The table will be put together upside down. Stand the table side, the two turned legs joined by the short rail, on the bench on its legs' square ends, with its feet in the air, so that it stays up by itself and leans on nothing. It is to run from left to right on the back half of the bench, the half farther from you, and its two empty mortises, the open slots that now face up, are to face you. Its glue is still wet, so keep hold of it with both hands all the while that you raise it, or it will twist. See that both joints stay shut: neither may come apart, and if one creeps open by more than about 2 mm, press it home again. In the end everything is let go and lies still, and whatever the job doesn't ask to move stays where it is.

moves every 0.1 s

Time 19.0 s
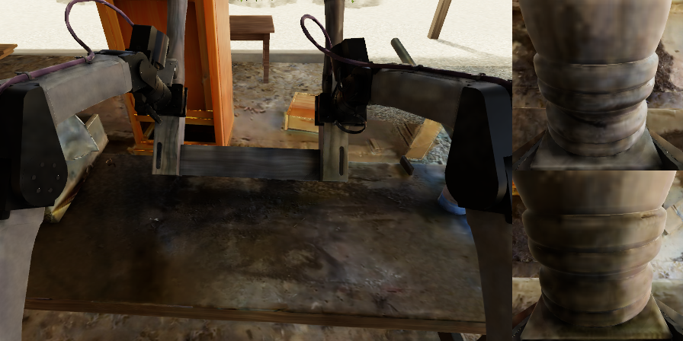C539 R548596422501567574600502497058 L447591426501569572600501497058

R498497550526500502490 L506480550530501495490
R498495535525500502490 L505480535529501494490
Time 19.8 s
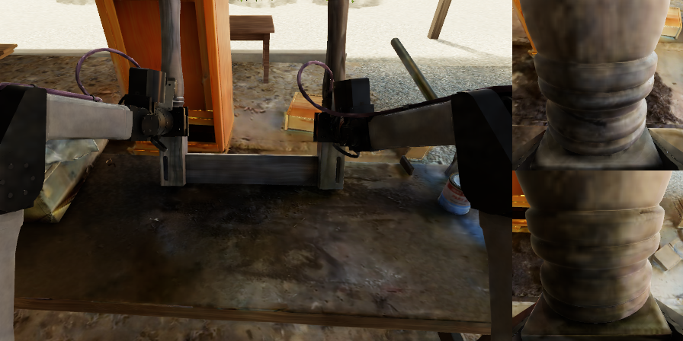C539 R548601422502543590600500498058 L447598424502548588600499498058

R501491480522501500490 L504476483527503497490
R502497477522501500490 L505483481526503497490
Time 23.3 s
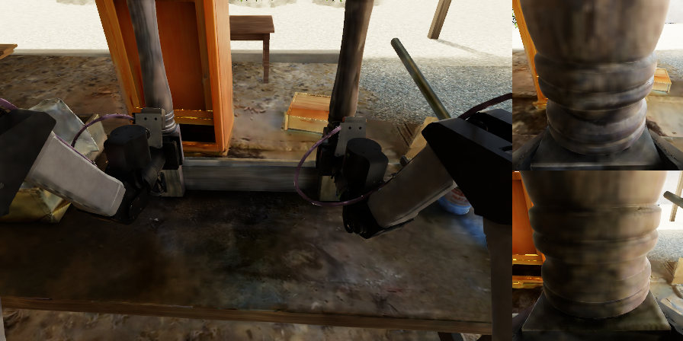C539 R547598404503501600600499497058 L447597406503510599600499497058

R503518498496500498490 L505511498503503499490
R502522496496500498490 L503515496501503500490
R501526494495500497490 L501519493499502501490
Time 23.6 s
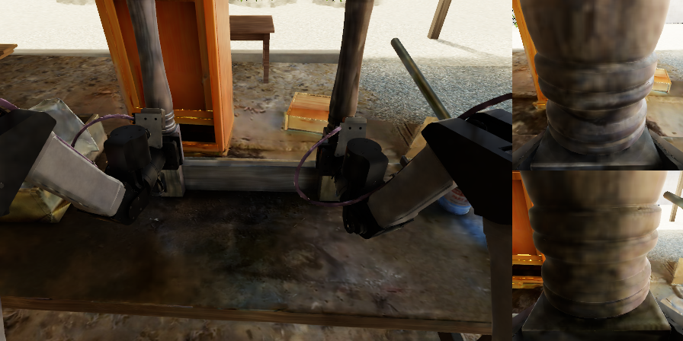C539 R547598404503500600600499497058 L447597406503510600600499497058

R501529492495500496490 L501522491497501502490
R501532492494500496490 L500525490496500502490
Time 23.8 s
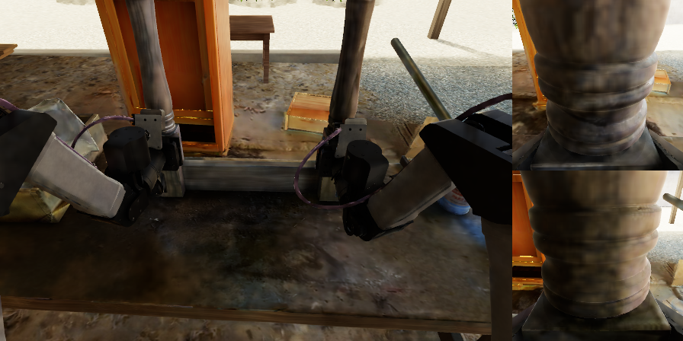C539 R547598403503499600600499497058 L446597405503509600600499497058

R501532492493500496533 L499525491495500502533
R501533493492500496533 L498526492494500503533
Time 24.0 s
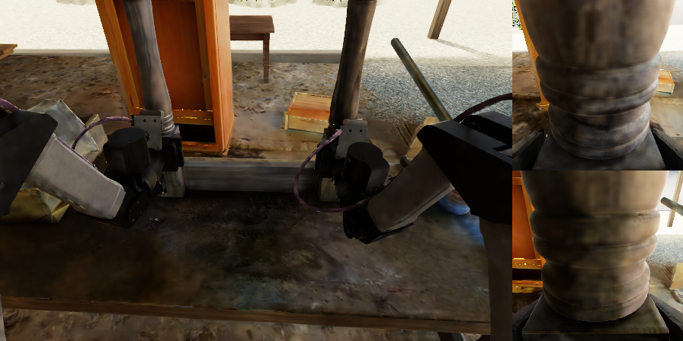C539 R548596402505495600600498495075 L445597405500508600600500500078

R501533488491500496527 L500525486494501502521
R497544482485497498500 L504524478493504500500
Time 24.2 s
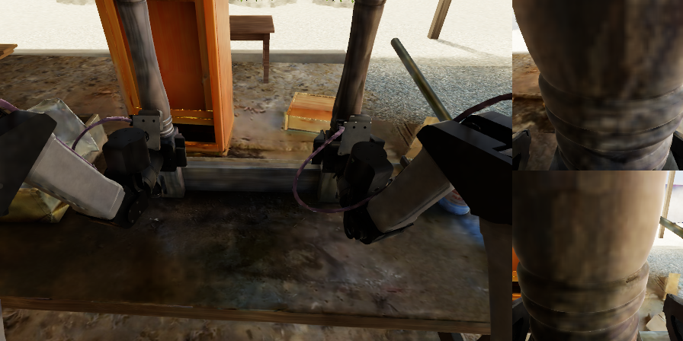C539 R550593401508490599600497491089 L444597404497509600600502503088

R494545470479495498500 L505519466491505499500
R491537461477494499500 L507513458489506499500
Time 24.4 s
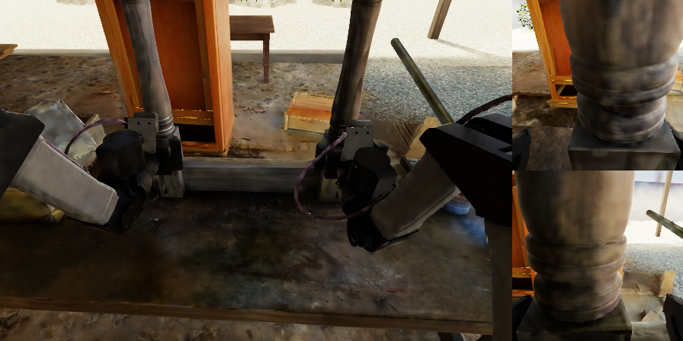C539 R550593397509491599599496491089 L443595399496510599600503504089

R489533466478494500500 L509514463488506498500
R490529466472495499500 L509509462483506498500
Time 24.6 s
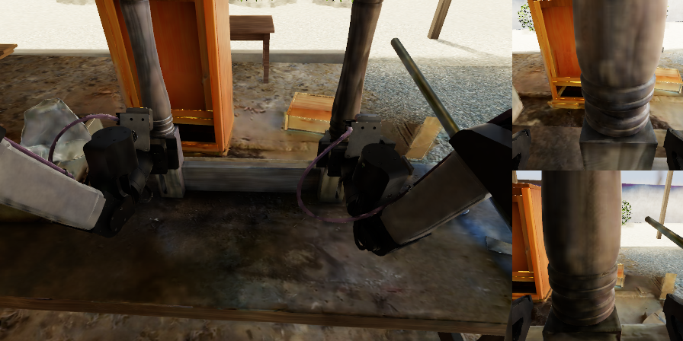C539 R550586391509490599600497491089 L442589394496509599600503504089

R492534464463495498500 L508510459475506498500
R493531463456495498500 L508508459468505498500
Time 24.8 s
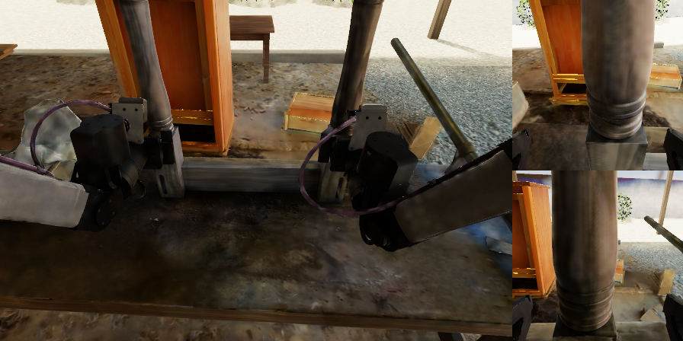C539 R549578387508494599600497491089 L442581388496514599600503503089

R494529466452496498500 L508507463464505498500
R493553478454496496500 L509527477467505499500
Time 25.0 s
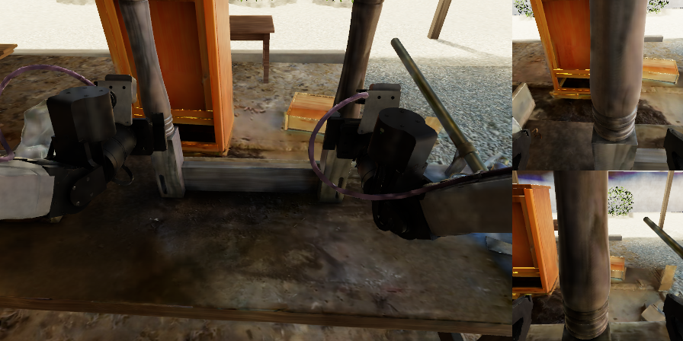C539 R549570383508499600600498492089 L442571384496519598600502503089

R492569485457496495500 L509549485471505499500
R493574485462496496500 L510566489474505499500
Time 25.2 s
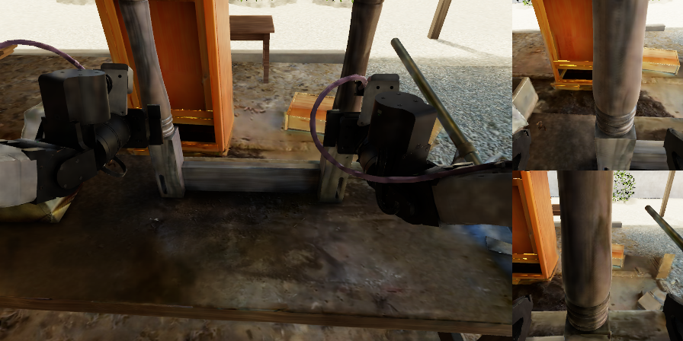C539 R549570383508508599600496492089 L441571382496527596600503503089

R495574487468496497500 L511562493479505499500
R495569489472496498500 L512550496485505497500
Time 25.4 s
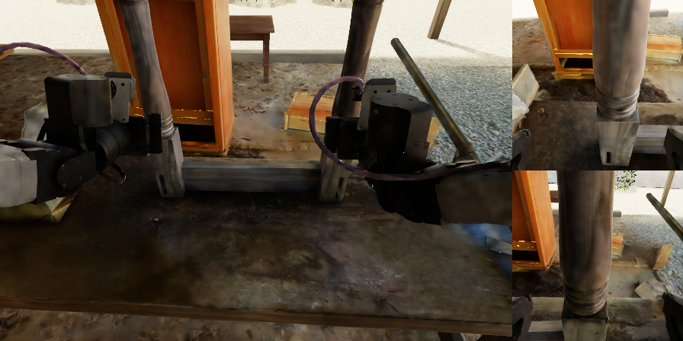C539 R549574382508515599600494492089 L441575381495532594600505503089

R494560490476496499500 L512543498488505496500
R494555491478496500500 L513541498489505496500
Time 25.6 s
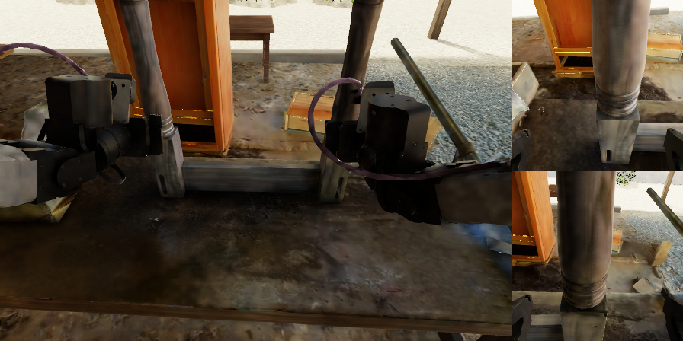C539 R549575382509517598599493493089 L441575381495533594600505503089

R493553492480496501500 L513541499489505496500
R493551492480496501500 L512541499489505496500
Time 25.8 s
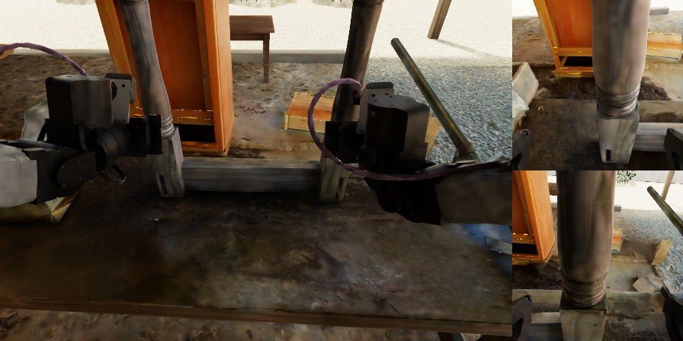C539 R549576382509517598599492493089 L441575381495533594600505503089

R493550492481496501500 L512540499489505496500
R493550492481496501500 L512540499489505496500
R493550492481496501500 L512540499489505496500
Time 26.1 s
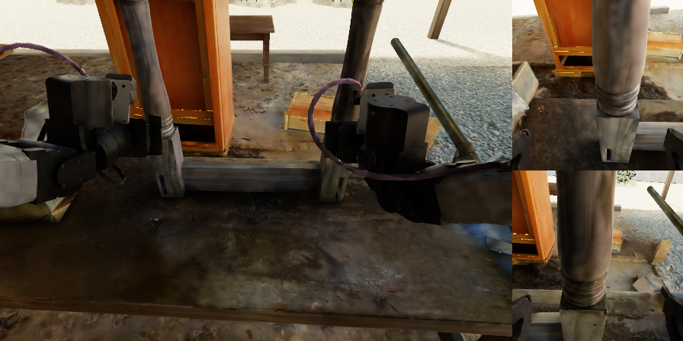C539 R549576382509517598599492493089 L441575381495533594600505503089

R493550492481496501500 L512540499489505496500
R493550492481496501500 L512539499489505496500
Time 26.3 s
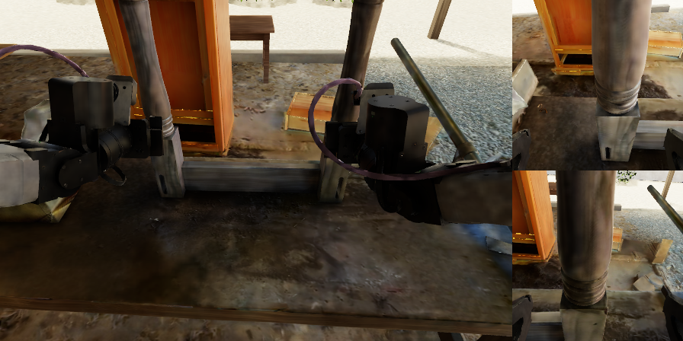C539 R549576381508518598600493493089 L441577381495535594600505503089

R494549492481497500500 L511536498490505497500
R496546492482497499500 L511530498492505497500
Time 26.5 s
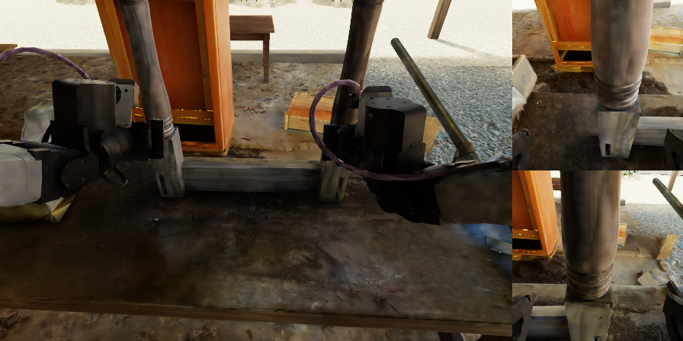C539 R548579381506521597600495495089 L441578381495536593600505503089

R498541493484498498500 L511528498493505497500
R500535493487499498500 L511528498493505497500
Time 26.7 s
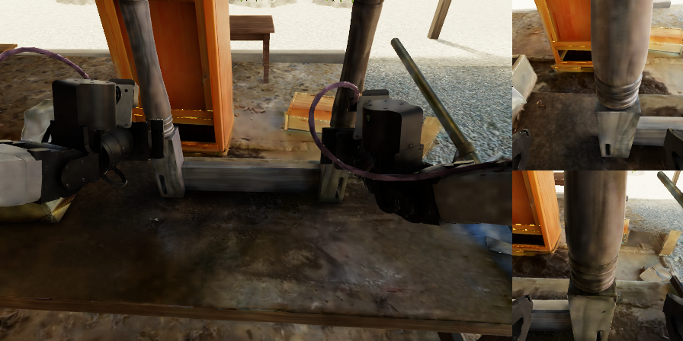C539 R547580381505523597600495496089 L441578381495536593600505503089

R501533493488500497500 L511528498493505497500
R501532494488500497500 L511528498493505497500
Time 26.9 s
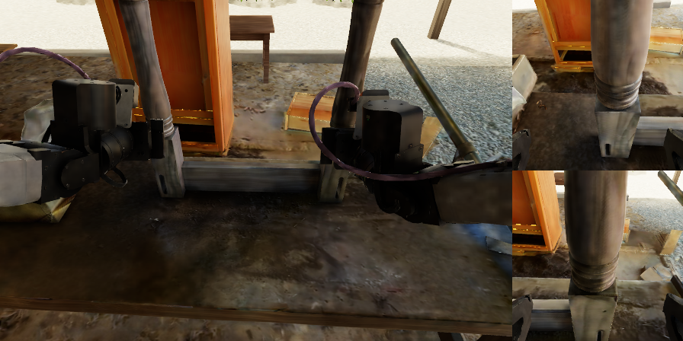C539 R547580381505523597600496496089 L441579381495537593600504503089

R501532494488500497500 L511528498493505497500
R501532494488500497500 L510524498494504497500
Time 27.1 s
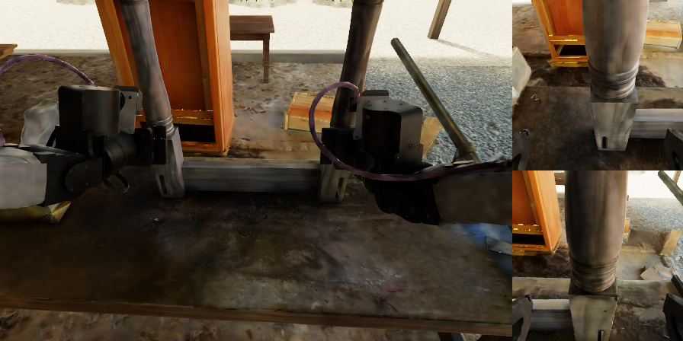C539 R547580381505524597600496496089 L443583381498540592600504501089

R502532493488500497500 L507514499496503497500
R502531493488500497500 L504504500
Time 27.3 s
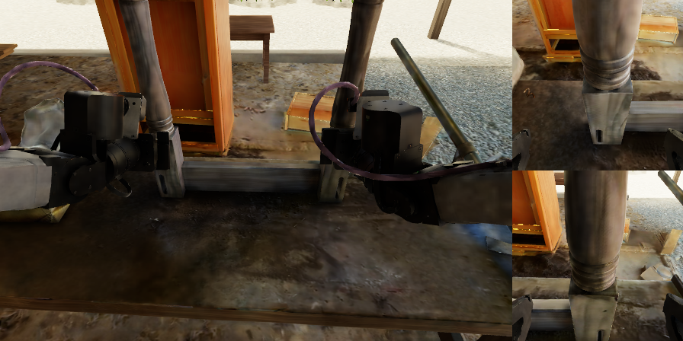C539 R547580381505524597600496496089 L444585381499542591600502500089

R502531493488500496500
R501531493488500496500
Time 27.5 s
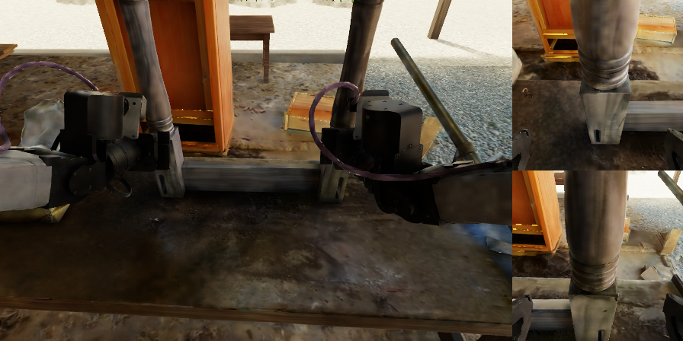C539 R547580381505524597600496496089 L444585381500542591600502499089

R501531493488500496500
R502531493488500496500
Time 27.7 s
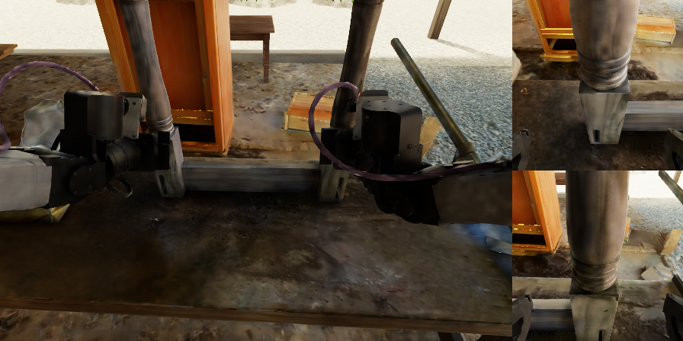C539 R547580381505524597600496496089 L444585381501542591600501499089

R503531494488500496500
R500500500500500500500 L500500500
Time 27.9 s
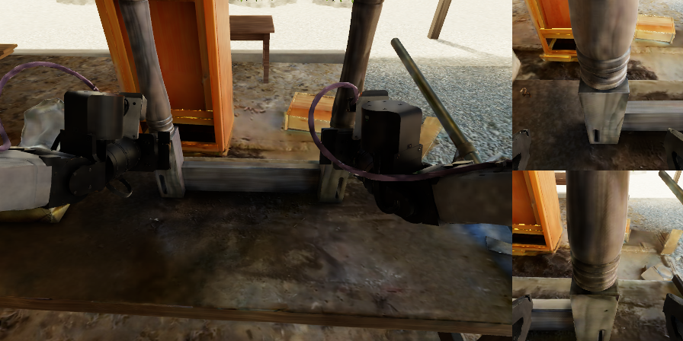C539 R547580381505524597600496496089 L444585381501542591600501499089

hold
hold
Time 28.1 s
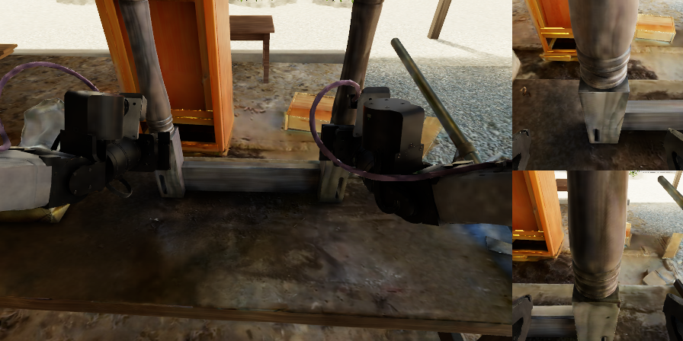C539 R547578382504520598600498496089 L444585381501543591600501499089

R501508498496500498500
R501512498494500498500
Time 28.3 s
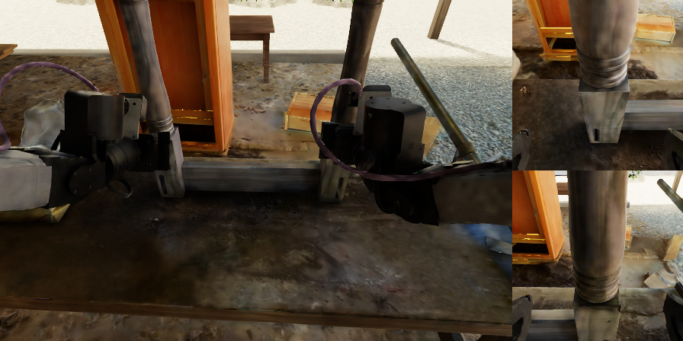C539 R547577382504519598600499496089 L444585380501543590600501499089

R501513498494500497500
R501513497494500497500
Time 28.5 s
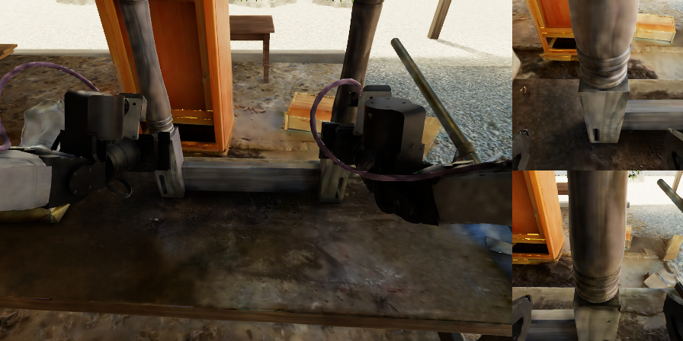C539 R547577382504519598600499496089 L444586380501543590600501499089

R501513497494500497500
R501513497494500498500
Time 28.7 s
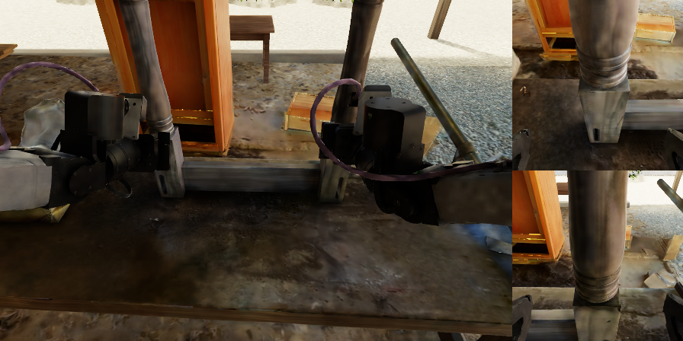C539 R547577382504519598600499496089 L444586380501543590600501499089

R501513497494500498500
R501513497494500498500
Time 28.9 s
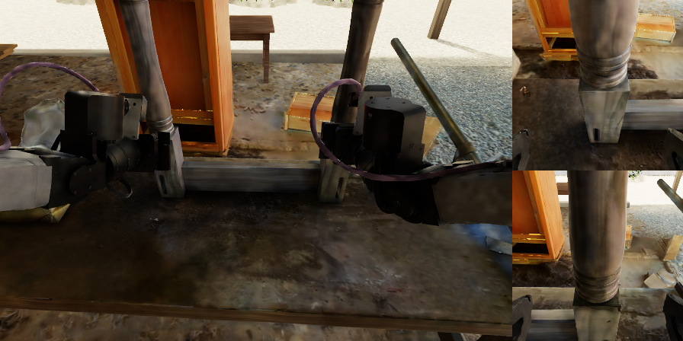C539 R547577382504519598600499496089 L444586380501543590600501499089

R501513498494500498500
R501513498494500497500
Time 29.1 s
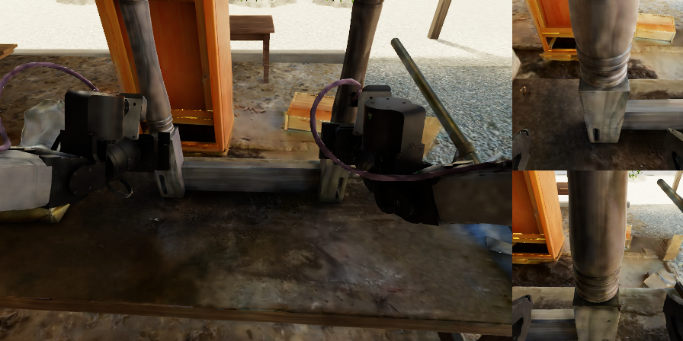C539 R547577382504519598600498496089 L444586380501543590600501499089

R501512498494500498500
R501512498495500498500
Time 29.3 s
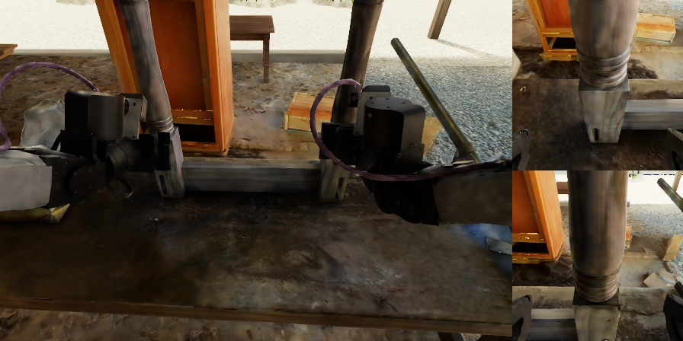C539 R547578382504519598600498496089 L444586380501543590600501499089

R501512498495500498500
R501511498495500498500
done
